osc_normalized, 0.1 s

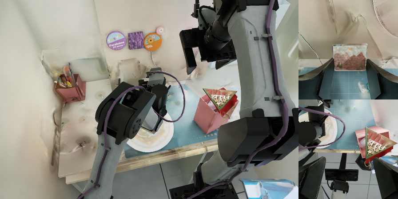R 277 -215 301, 47 2 -88, 2 -100 -1, 87. L 466 -92 54, 100 -2 -6, -2 -100 -3, 57. Camera -114 32 702, 60 -13 -79, -22 -98 -1

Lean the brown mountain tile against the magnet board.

[0.000, 0.000, 0.000, 0.000, 0.000, 0.000, -1.00, 0.008, -0.006, -0.019, 0.000, 0.000, 0.000, 0.64]
